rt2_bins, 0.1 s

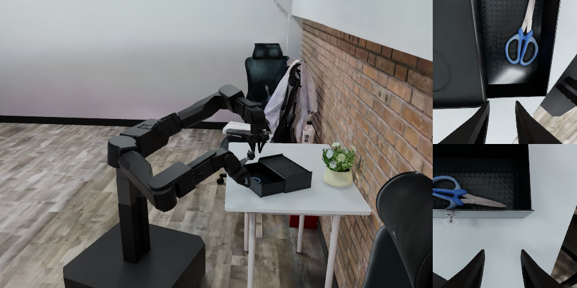R 630 -47 70, 40 40 -82, 73 -69 1, 42. L 610 170 137, 7 -7 -100, -72 -69 0, 30. Base. Camera 1090 -1462 790, -36 87 -34, 92 39 0

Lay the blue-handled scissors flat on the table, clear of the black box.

0 134 121 131 128 128 129 147 130 121 123 128 132 126 175 128 128 128
